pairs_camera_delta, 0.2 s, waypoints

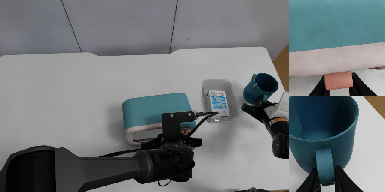R 392 25 685, 19 -43 88, 96 29 -7, 14. L 75 132 643, 3 0 100, 100 -7 -3, 19. Camera 720, 0 -49 -87

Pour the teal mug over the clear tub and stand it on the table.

R: position x=+13 y=+2 z=+14 rotation rx=+0.6 ry=+2.4 rz=-2.3 grip=-14 | L: position x=-1 y=+0 z=+1 rotation rx=+0.2 ry=-0.3 rz=+0.2 grip=-2
